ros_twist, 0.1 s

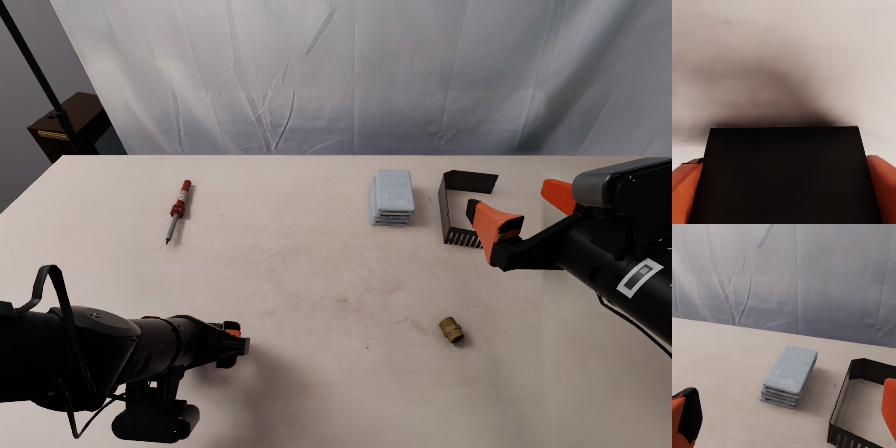R 266 -213 245, 93 29 -21, 30 -96 0, 99. L 214 177 34, 49 -4 -87, 8 100 0, 82. Camera -15 -9 493, 71 -1 -71, -1 -100 0

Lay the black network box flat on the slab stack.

right_twist: {linear: {x: 0.000, y: 0.000, z: 0.000}, angular: {x: 0.00, y: 0.00, z: 0.00}}
right_gripper: {position: 0.100}
left_twist: {linear: {x: -0.003, y: -0.005, z: 0.039}, angular: {x: -0.02, y: 0.00, z: 0.04}}
left_gripper: {position: 0.040}
